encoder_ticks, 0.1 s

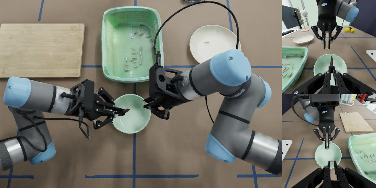R joints 32 -61 90 -43 120 -6, 411 -49 114, 1 55 -84, 100 -3 -1, 16. L joints -30 -123 -68 -181 -118 -5, 393 39 79, -2 -82 -58, -100 2 0, 11. Camera 189 -18 796, 35 -1 -94, -1 -100 1
2410,1356,3075,1555,3409,1979,16,1710,650,1271,-14,700,1996,11

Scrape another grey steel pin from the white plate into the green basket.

2374,1387,3053,1576,3375,1990,0,1710,650,1271,-14,700,1996,0
